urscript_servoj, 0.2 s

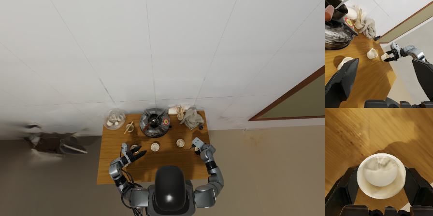R joints -32 -35 15 4 -20 60 65, 267 -213 32, 19 19 -96, 68 -73 -1, 53. L joints -16 28 41 -20 -31 88 -70, 242 159 191, 54 -83 -16, -46 -45 77, 82. Camera 63 34 1166, 42 0 -91, -1 -100 -1
servoj([-0.5551, -0.6119, 0.2646, 0.0682, -0.3489, 1.0465, 1.1335]) # right
rq_move(91) # right
servoj([-0.2837, 0.4927, 0.7081, -0.3496, -0.5392, 1.5362, -1.2284]) # left
rq_move(0) # left

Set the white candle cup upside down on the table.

servoj([-0.4210, -0.6403, 0.1208, -0.2086, -0.2996, 1.0414, 1.1534]) # right
rq_move(172) # right
servoj([-0.3305, 0.4498, 0.6334, -0.2574, -0.5532, 1.5573, -1.2405]) # left
